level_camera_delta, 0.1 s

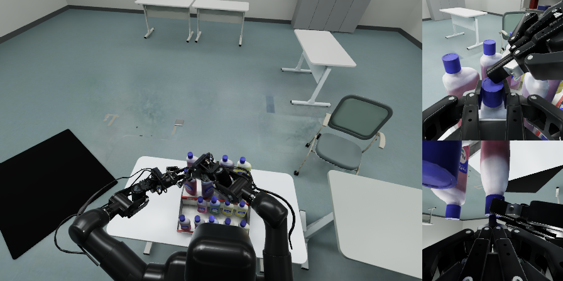R -99 860 541, -63 58 53, -63 2 -77, 0. L -108 884 541, 74 27 61, 64 0 -77, 30. Camera 1223, 2 76 65, 100 -3 0

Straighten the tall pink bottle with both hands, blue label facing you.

R499500497499494501500 L501493494502484500481
